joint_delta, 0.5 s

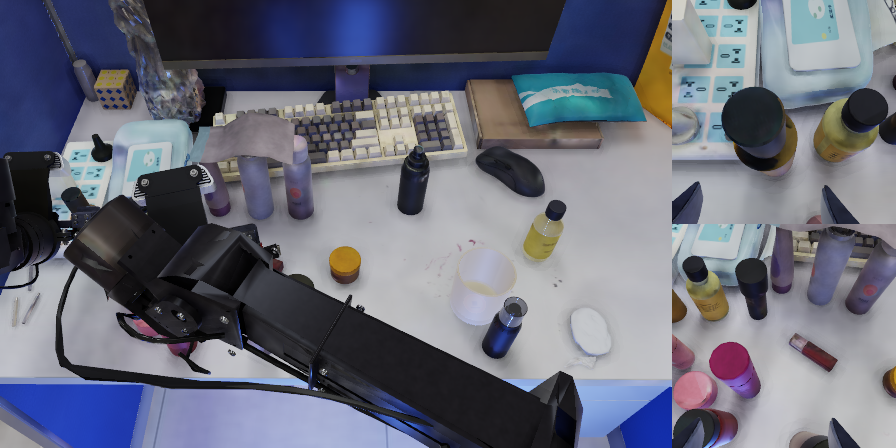R joints 63 133 138 -58 35 36, 337 166 208, 71 19 -68, 27 -96 2, 62. L joints 12 87 60 -16 4 6, 424 373 131, 71 4 -71, 6 -100 1, 61. Camera 5 -2 710, 60 3 -80, 4 -100 -1

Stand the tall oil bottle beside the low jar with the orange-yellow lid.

R500500500500500500501 L492609535580496494496
